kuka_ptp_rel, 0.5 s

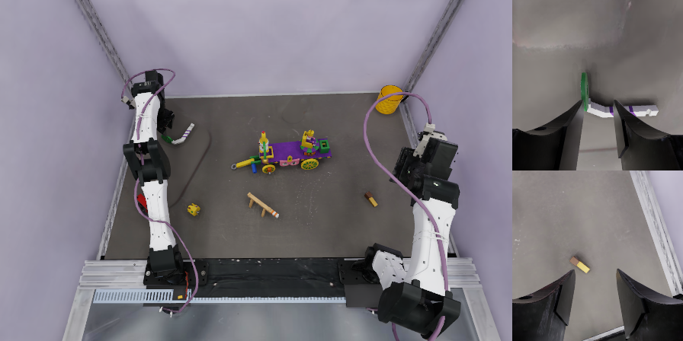R joints -21 52 53 -44 -1 0, 239 -395 197, 68 -25 -69, -34 -94 1, 48. L joints 8 149 151 -76 -17 -55, 530 405 69, 20 33 -92, 91 -42 4, 32. Camera -162 12 954, 49 4 -87, 0 -100 -4

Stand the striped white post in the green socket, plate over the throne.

R: PTP_REL {A1 0.00, A2 0.02, A3 -0.01, A4 0.13, A5 0.21, A6 0.07}
R: GRIP(48.0)
L: PTP_REL {A1 -0.07, A2 0.31, A3 0.49, A4 -0.10, A5 0.01, A6 0.11}
L: GRIP(33.0)
